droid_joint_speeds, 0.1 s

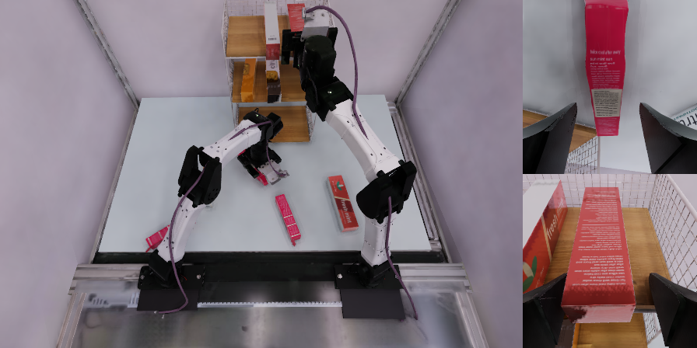R joints 28 112 121 -7 27 -2, 545 -103 437, 100 2 3, 2 -100 2, 84. L joints -37 139 124 -77 0 107, 400 50 52, -2 2 -100, -59 81 2, 67. Camera -173 9 947, 50 1 -86, 0 -100 -2

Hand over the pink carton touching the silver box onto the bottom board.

[0.00, 0.00, 0.00, 0.01, 0.00, 0.00, 0.04, 0.00, 0.03, -0.18, 0.22, 0.00, 0.00, 0.25]
